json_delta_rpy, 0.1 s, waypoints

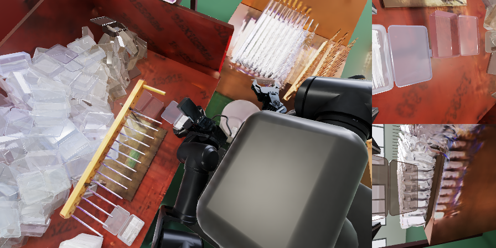R 106 -573 -114, 43 -79 -44, 88 48 0, 86. L 313 -154 18, 66 -10 -74, -14 -99 0, 106. Camera 171 38 798, 15 -22 -96, -83 -55 0

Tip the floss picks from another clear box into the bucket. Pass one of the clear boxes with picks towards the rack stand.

{"right": {"position": {"x": 2.5, "y": 7.5, "z": 5.2}, "rotation": {"roll": 3.3, "pitch": 0.2, "yaw": -3.1}, "grip": 0.68}, "left": {"position": {"x": 0.8, "y": 6.0, "z": 20.2}, "rotation": {"roll": -0.5, "pitch": 0.3, "yaw": 0.1}, "grip": 1.00}}
